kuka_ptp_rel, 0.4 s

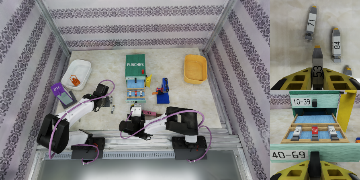R joints 82 108 47 11 77 51, 211 11 97, 98 0 -18, 0 -100 0, 12. L joints -25 74 37 -30 -9 -21, 258 220 55, 42 -1 -91, -2 -100 0, 12. Camera -162 3 957, 49 1 -87, -1 -100 -2

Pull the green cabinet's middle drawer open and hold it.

R: PTP_REL {A1 0.02, A2 0.00, A3 0.02, A4 -0.11, A5 0.01, A6 0.09}
R: GRIP(0.0)
L: PTP_REL {A1 1.13, A2 4.07, A3 -6.65, A4 9.79, A5 -0.51, A6 0.07}
L: GRIP(0.0)
